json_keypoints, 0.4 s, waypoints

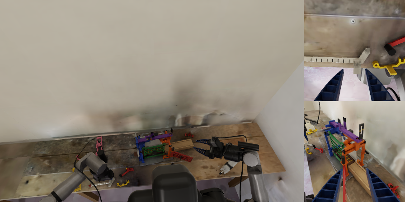R 334 -249 271, 49 80 -35, 86 -52 1, 44. L 241 345 71, -7 -3 -100, 7 -100 2, 40. Camera -65 41 1203, 65 -4 -76, -9 -100 -3
{"right": {"points": [275.9, -344.9, 312.5, 307.2, -232.3, 270.7, 361.7, -265.2, 271.3]}, "left": {"points": [249.2, 347.7, 190.5, 243.3, 314.8, 71.4, 239.2, 374.7, 70.2]}}

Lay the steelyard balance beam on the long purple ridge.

{"right": {"points": [247.6, -362.7, 309.0, 305.7, -260.1, 269.8, 350.9, -305.7, 270.0]}, "left": {"points": [253.2, 351.0, 188.3, 229.2, 310.9, 73.9, 226.6, 370.2, 69.1]}}
